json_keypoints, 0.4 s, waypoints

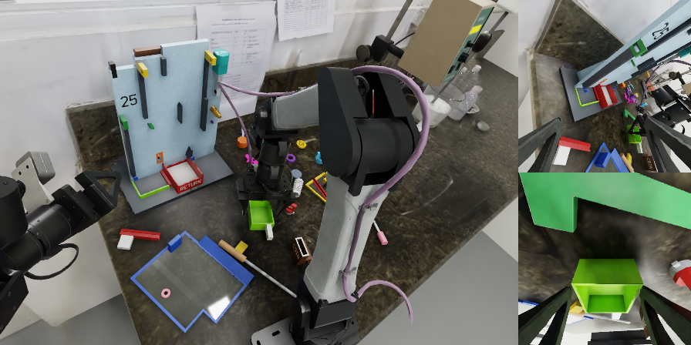R 269 -264 28, -25 9 -97, -31 -95 0, 73. L 327 53 151, 73 -59 -34, -21 -67 72, 90. Camera -34 6 597, 54 -41 -74, -41 -89 20
{"right": {"points": [298.4, -274.7, 143.9, 283.3, -220.1, 28.3, 254.3, -308.9, 27.9]}, "left": {"points": [239.5, 124.6, 192.6, 315.5, 16.8, 190.8, 338.1, 89.8, 112.2]}}

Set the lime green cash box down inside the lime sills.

{"right": {"points": [295.6, -274.0, 135.6, 280.3, -219.6, 20.0, 251.5, -307.8, 19.6]}, "left": {"points": [239.6, 124.7, 192.6, 315.6, 16.9, 190.7, 338.2, 89.9, 112.2]}}
